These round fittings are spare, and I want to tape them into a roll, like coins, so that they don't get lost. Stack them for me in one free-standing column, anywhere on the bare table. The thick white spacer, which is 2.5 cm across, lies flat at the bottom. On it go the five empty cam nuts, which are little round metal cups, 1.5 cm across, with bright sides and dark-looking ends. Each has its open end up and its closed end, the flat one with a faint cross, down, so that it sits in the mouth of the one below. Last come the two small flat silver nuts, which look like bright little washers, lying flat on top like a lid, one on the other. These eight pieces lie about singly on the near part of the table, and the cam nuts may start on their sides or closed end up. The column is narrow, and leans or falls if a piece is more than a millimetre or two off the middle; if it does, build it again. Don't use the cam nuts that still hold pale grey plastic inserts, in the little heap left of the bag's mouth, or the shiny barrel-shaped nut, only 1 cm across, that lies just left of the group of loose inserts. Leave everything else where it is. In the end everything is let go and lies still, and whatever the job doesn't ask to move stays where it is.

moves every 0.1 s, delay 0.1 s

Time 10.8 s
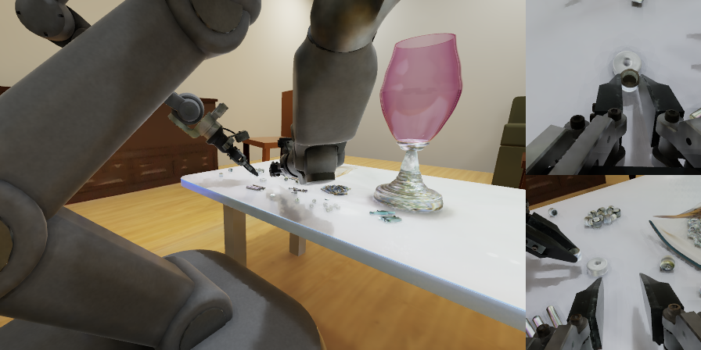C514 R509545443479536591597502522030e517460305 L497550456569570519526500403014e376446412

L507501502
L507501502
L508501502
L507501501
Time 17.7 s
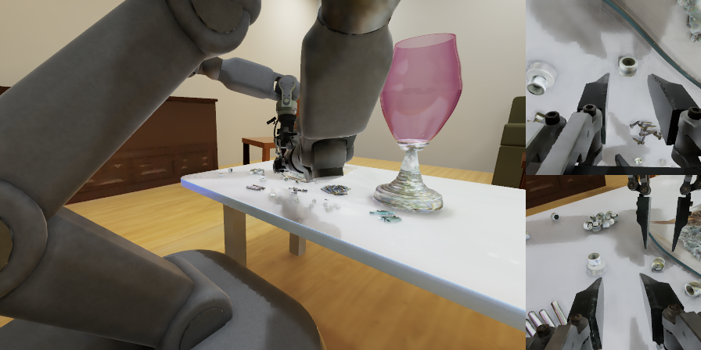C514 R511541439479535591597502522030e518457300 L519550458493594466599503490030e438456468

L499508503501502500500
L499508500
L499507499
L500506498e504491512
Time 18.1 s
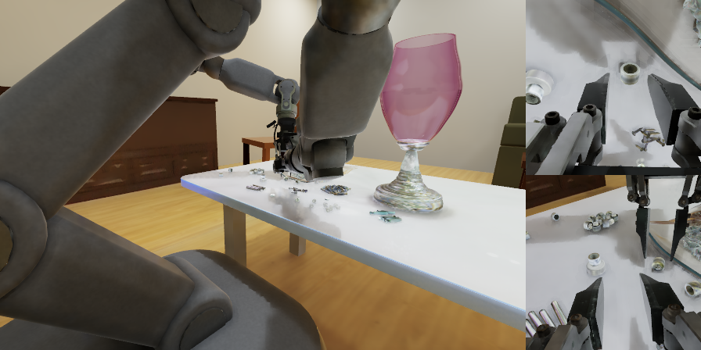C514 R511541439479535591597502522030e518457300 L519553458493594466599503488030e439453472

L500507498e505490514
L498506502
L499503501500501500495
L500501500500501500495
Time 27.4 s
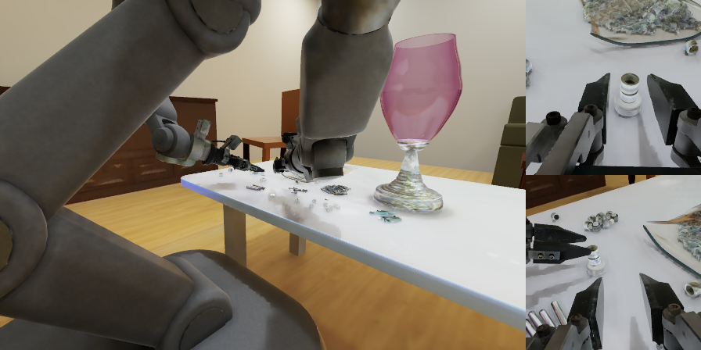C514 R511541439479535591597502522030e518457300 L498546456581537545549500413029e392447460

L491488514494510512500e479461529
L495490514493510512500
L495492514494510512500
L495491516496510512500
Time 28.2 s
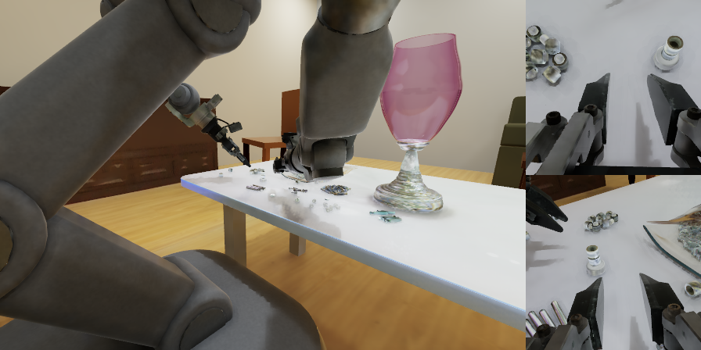C514 R511541439479535591597502522030e518457300 L489544466566574514519501402029e384420480

L494495517498511513500
L494496518499511514500
L495496518501510514500
L496496517501510514500
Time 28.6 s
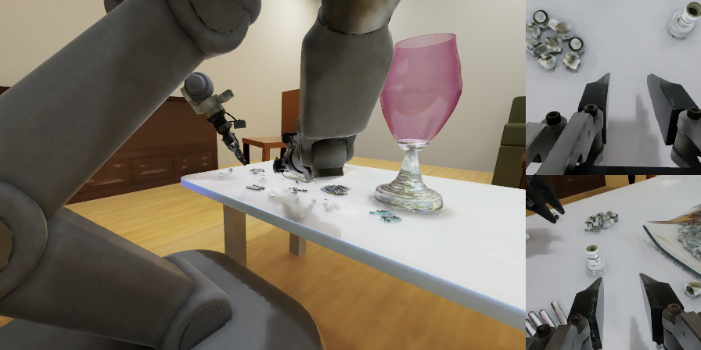C514 R511541439479535591597502522030e518457300 L485544472549587502503501400029e385414485

L494498516501510514500
L495498517502510514500
L493500517503511514500
L494501516503511514500
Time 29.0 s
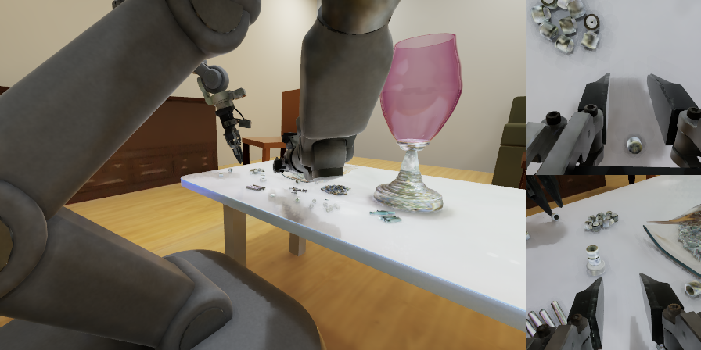C514 R511541439479535591597502522030e518457300 L481544477528596498487502401029e392413490

L492503516503510514500
L492503516504511514500
L487503521506512516500e580456543
L485503525508513517500e586458534
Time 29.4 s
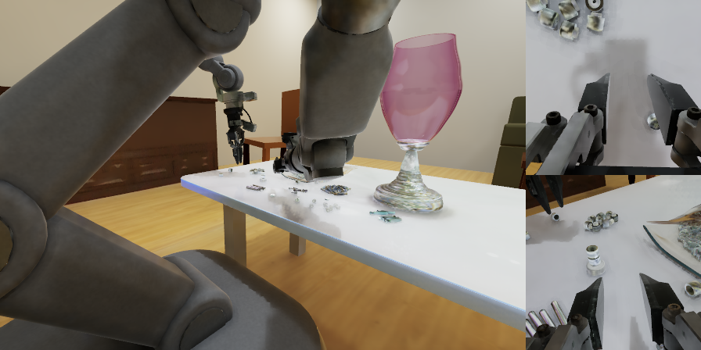C514 R511541439479535591597502522030e518457300 L478545480509600498472500404029e409408499

L485502528509513516500e583465521
L487502524508511513500
L490502516505507509500
L491502511504505507500e539489499
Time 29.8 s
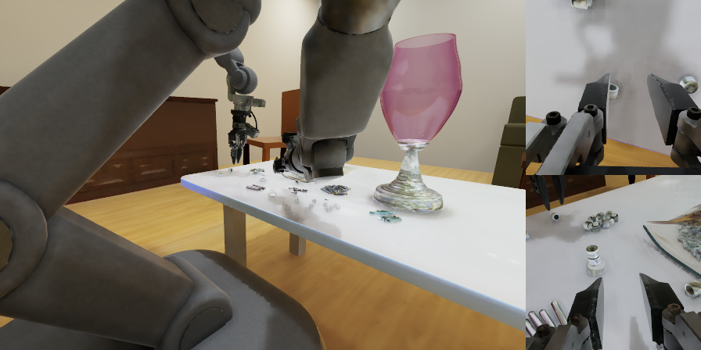C514 R511541439479535591597502522030e518457300 L474547488490599508457502410029e439397507

L493501510504505507500e540490497
L494501511504506507500
L494501511504505506500
L495501506503503504500e528493495
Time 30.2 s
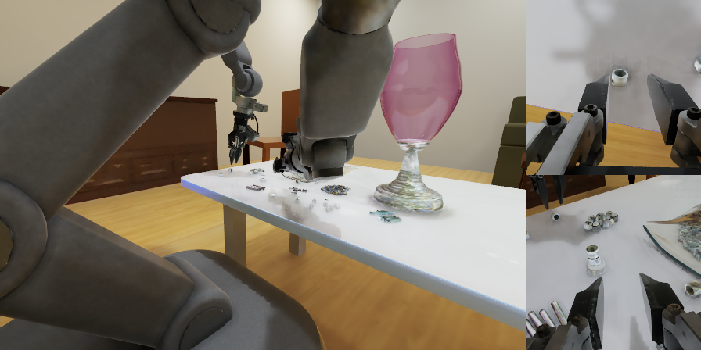C514 R511541439479535591597502522030e518457300 L472548491481597514450502413029e453394506

L496500507503503504500e530494493
L495500510504504505500
L496501507503503503500
L498501503e515496496
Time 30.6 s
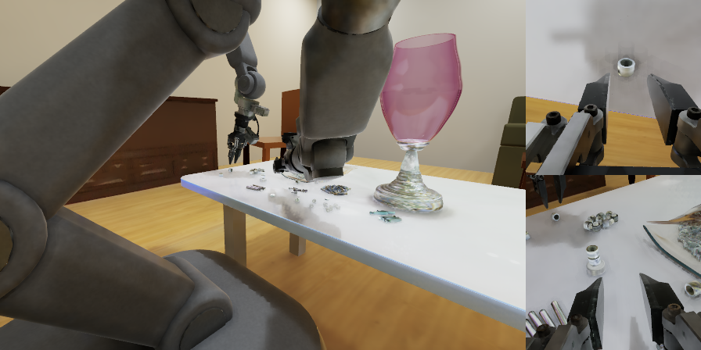C514 R511541439479535591597502522030e518457300 L471548493476595519446503416029e463393503

L497500501e512496496
L499498504
L499499503
hold
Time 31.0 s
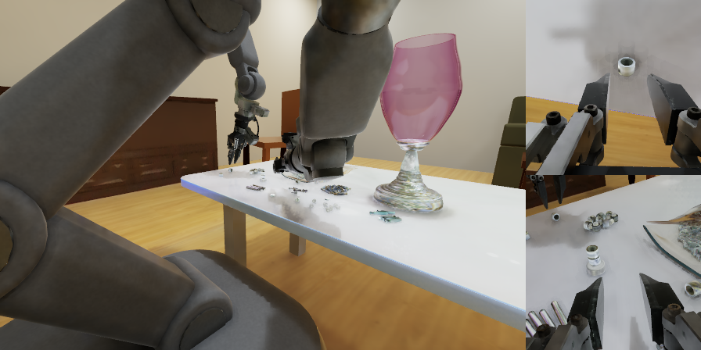C514 R511541439479535591597502522030e518457300 L470548493476595519445503417029e466392502

hold
hold
L498505501
L497510501
L497508500e518501493
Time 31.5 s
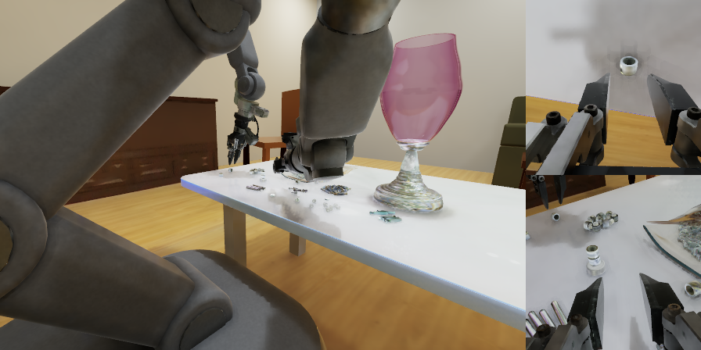C514 R511541439479535591597502522030e518457300 L470549494476595519445503416029e467392502

L498507501e524499491
L499506505
L496507505
L497507501e516503492
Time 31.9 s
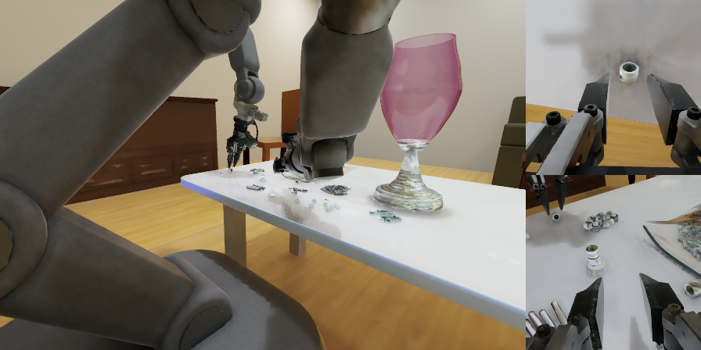C514 R511541439479535591597502522030e518457300 L469552494476595519445503416029e473393499

L498507500e520502490
L498506504
L498506504
L498504500500499501495
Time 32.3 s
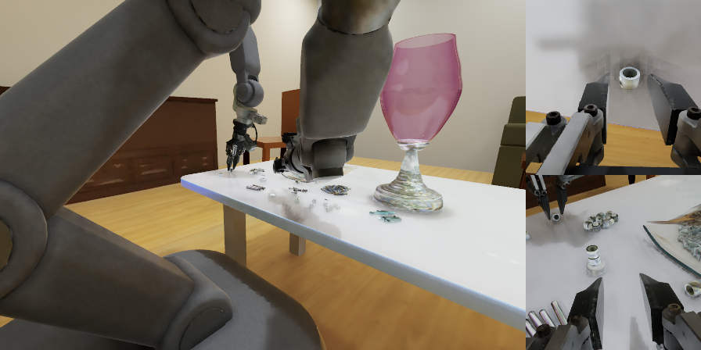C514 R511541439479535591597502522030e518457300 L469555494476595519445503417029e477394497

L500502499500500500495e505501497
L500501500500500500494
L499500500500500500494
L500499500500500500494
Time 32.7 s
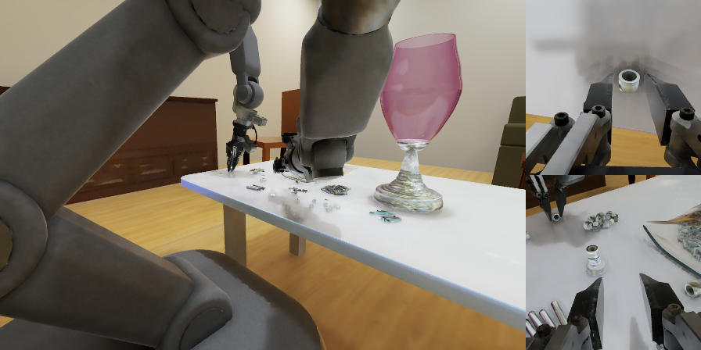C514 R511541439479535591597502522030e518457300 L468556494476595519445503416023e478395496

L500500500500500500494
L500500499500500500494
L499500499500500500494
L499500500500500500494
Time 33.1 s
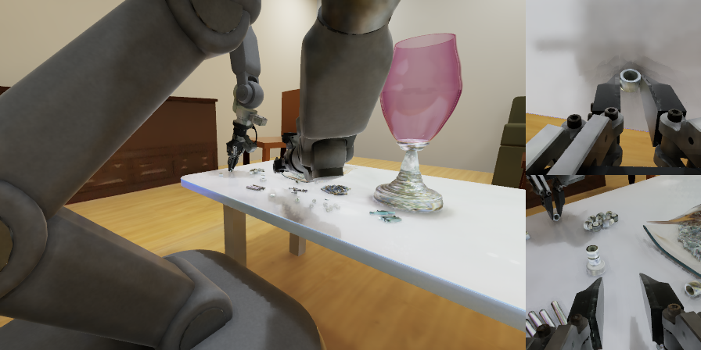C514 R511541439479535591597502522030e518457300 L468555494476595520445503416015e478395496

L500500500500500500495
L500500500500500500495
L500500500500500500495
L500500500500500500507
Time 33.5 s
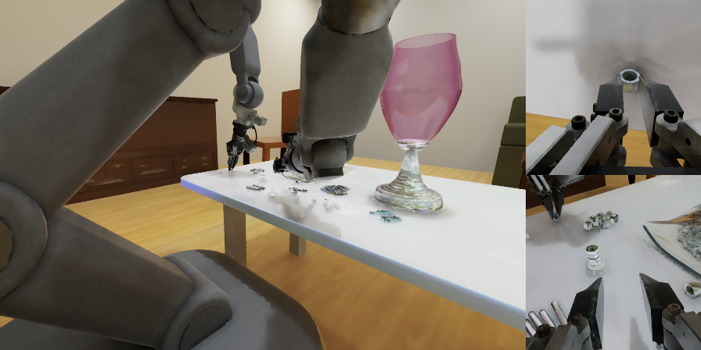C514 R511541439479535591597502522030e518457300 L468555494476595520445503416014e478395496

hold
hold
hold
L500491499499500499500
L501483498
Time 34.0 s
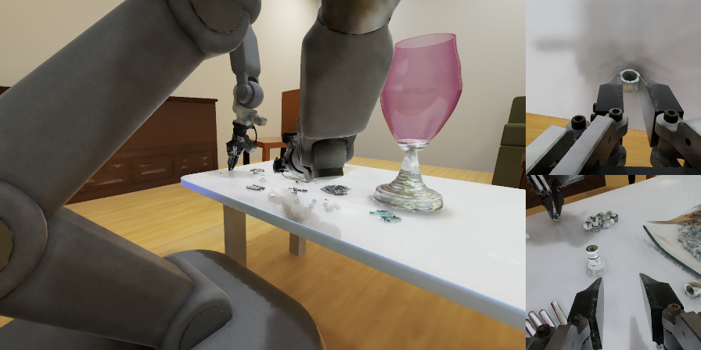C514 R511541439479535591597502522030e518457300 L468555494476595519445503416014e477394497

L505484494495498493500
L509489488492497487500
L507490487491496485500
L508491484491496485500
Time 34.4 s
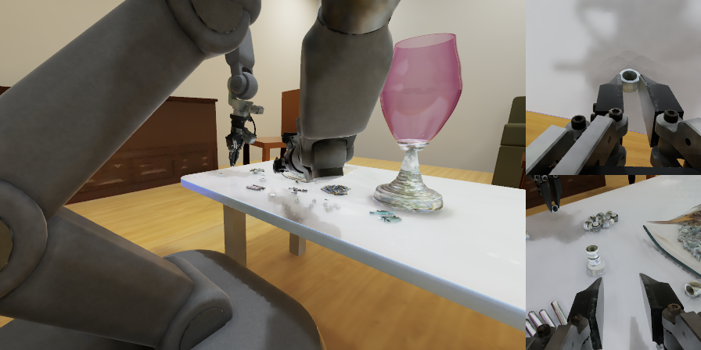C514 R511541439479535591597502522030e518457300 L471550491488599510448503414014e470387501

L508492486491496485500
L508492485491497484500
L507493486491497484500
L507494485492496485500
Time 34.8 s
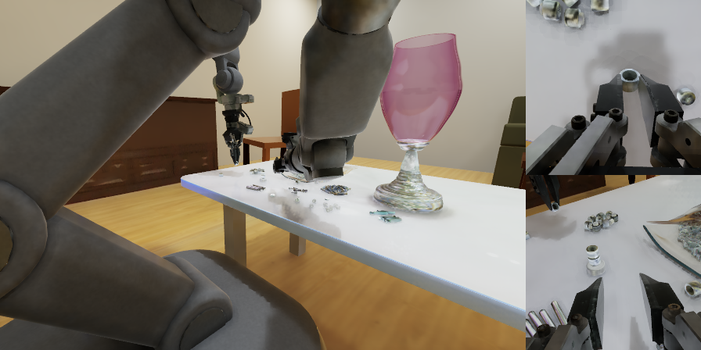C514 R511541439479535591597502522030e518457300 L476546484512599496453502412014e456383506

L508495487492496485500
L508495485492496484500
L505497486492496484500
L506499487492496484500e465517500
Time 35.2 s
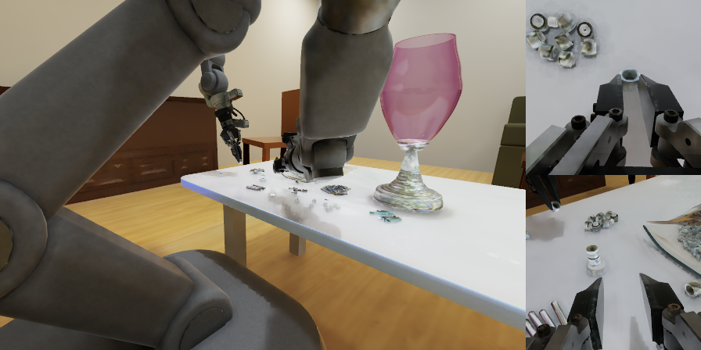C514 R511541439479535591597502522030e518457300 L481544478536592485458502409014e443385508

L507500489493496484500e467521498
L509500488494496484500
L508501488494496484500
L508502487493496484500
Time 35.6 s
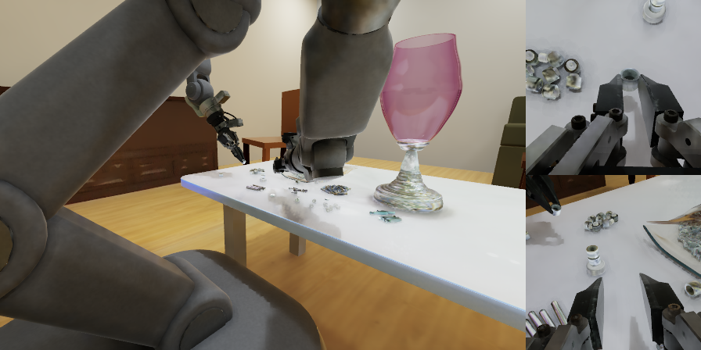C514 R511541439479535591597502522030e518457300 L485542472558578478464501407014e431394507

L507504488494497484500e470535489
L507505488495497484500e468538486
L507505491495495484500
L507505490495496485500
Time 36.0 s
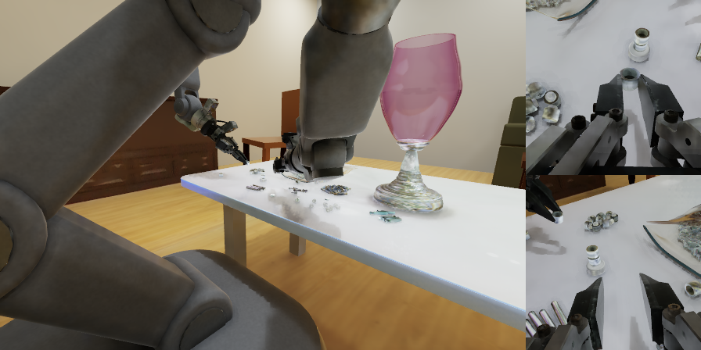C514 R511541439479535591597502522030e518457300 L488542465576559474468500405014e419408503

L503505496497497490500e444532469
L503503502498496491500e444530463
L506502501498496491500
L505502501498496492500
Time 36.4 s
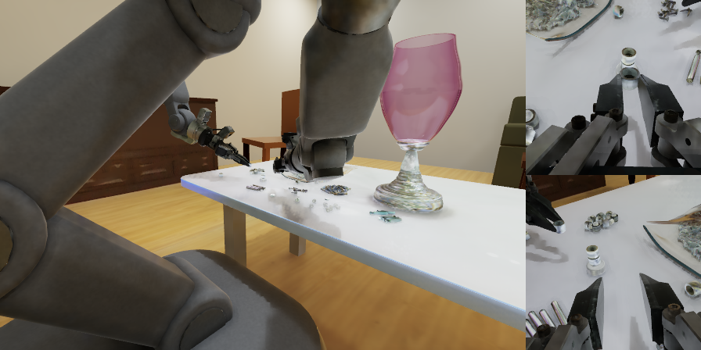C514 R511541439479535591597502522030e518457300 L491543461585545472470499405014e401421490

L502502502499496493500
L501502504499497495500
L501502503499497496500
L502502502499497494500
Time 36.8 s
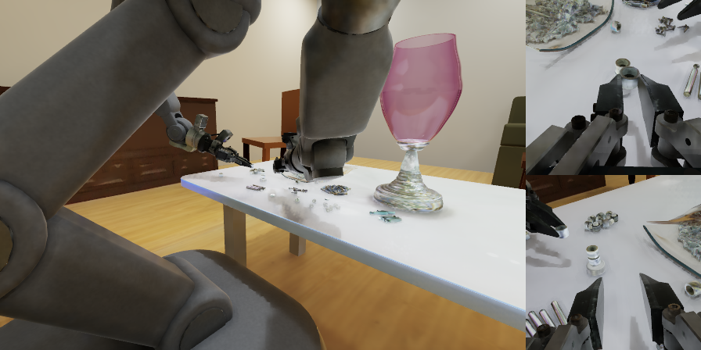C514 R511541439479535591597502522030e518457300 L492543459589536473472498404014e387433473

L501501500499497496500e487524454
L497502507500496499500
L497502507
L500501503
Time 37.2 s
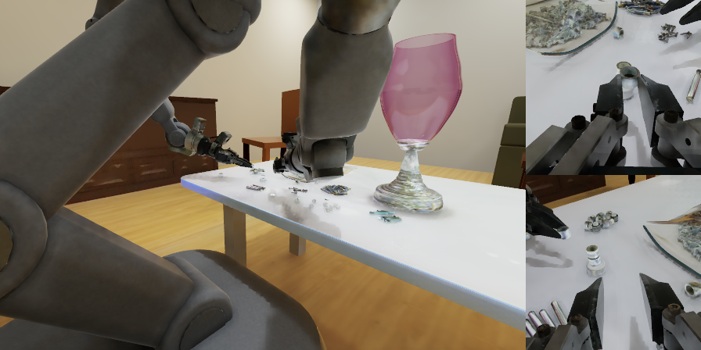C514 R511541439479535591597502522030e518457300 L493543459592531475474498403014e383440460

hold
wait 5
L508500497
L514501495
L515500496
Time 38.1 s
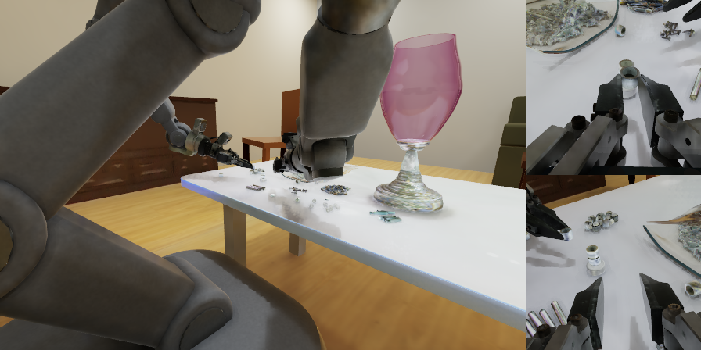C514 R511541439479535591597502522030e518457300 L494544459591532475474499403014e383441460

L512500497e502508489
L510500497e500508487
L509499497
L507500497
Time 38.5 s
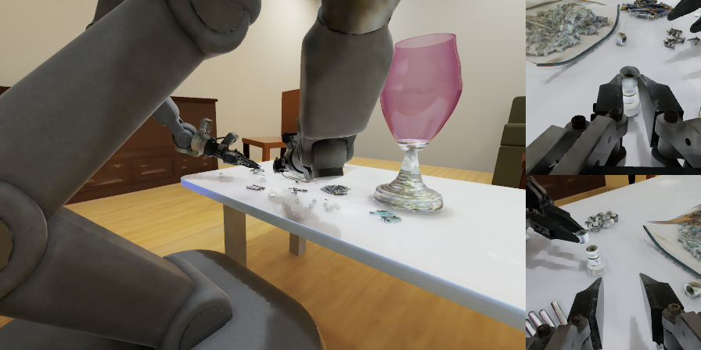C514 R511541439479535591597502522030e518457300 L499544458592531475474499403014e385444457

L507501497
L505500498
L503500499e499505490
L501502499e499506488
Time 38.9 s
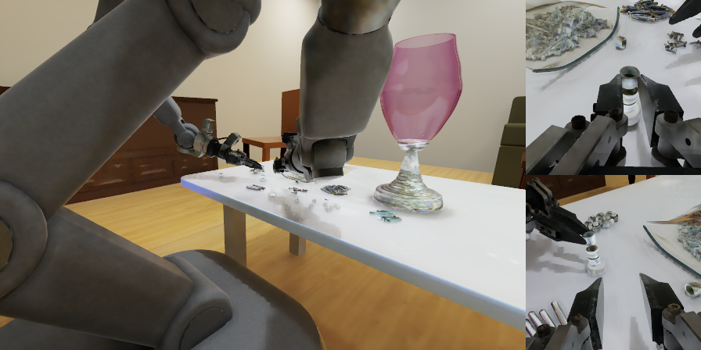C514 R511541439479535591597502522030e518457300 L501544457592531475474499403014e385445456

L500502501
L498504501
L498504500
L500503499
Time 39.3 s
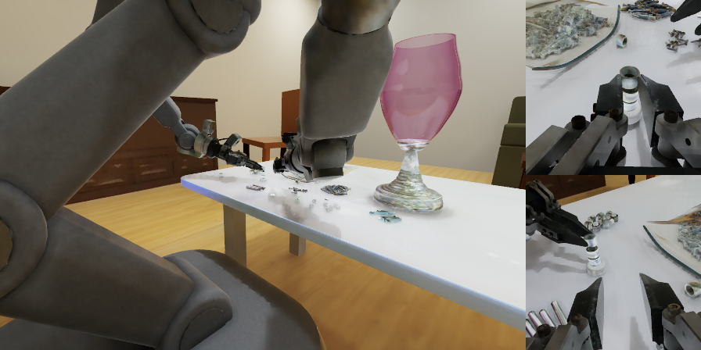C514 R511541439479535591597502522030e518457300 L501545457592531475474499403014e386447453

Le500504491
Le499503492
hold
L498501500
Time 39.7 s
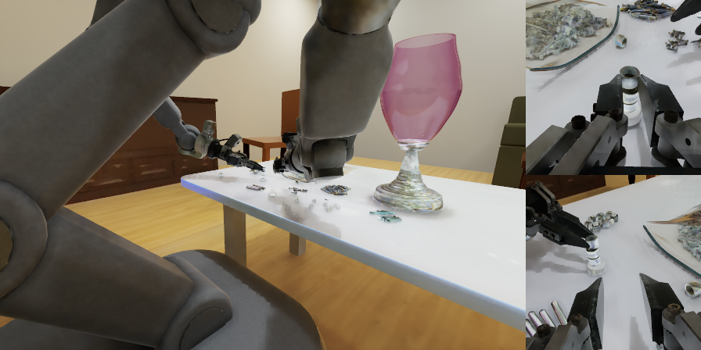C514 R511541439479535591597502522030e518457300 L502545457592531475474499403014e386448451

L498501500
hold
hold
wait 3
L500500500500500500516
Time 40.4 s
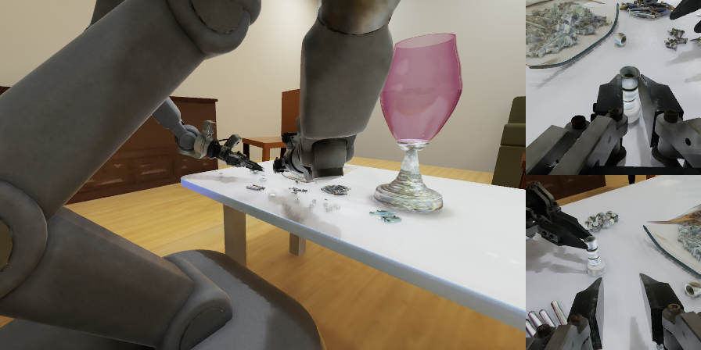C514 R511541439479535591597502522030e518457300 L502546456592531475474499403014e386448451

L500500500500500500516
L500500500500500500512
hold
hold
